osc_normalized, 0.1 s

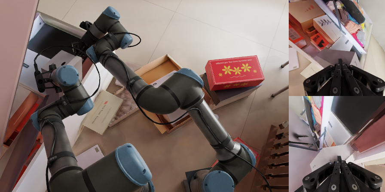R 733 303 506, -27 75 -60, 0 -62 -78, 0. L 589 401 575, 41 47 -78, 88 3 48, 0. Camera 52 63 1579, 35 -7 -93, -18 -98 0

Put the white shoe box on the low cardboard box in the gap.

[-0.002, 0.008, -0.045, 0.001, -0.011, 0.018, 0.99, -0.003, 0.006, -0.043, -0.001, 0.005, -0.009, 1.00]
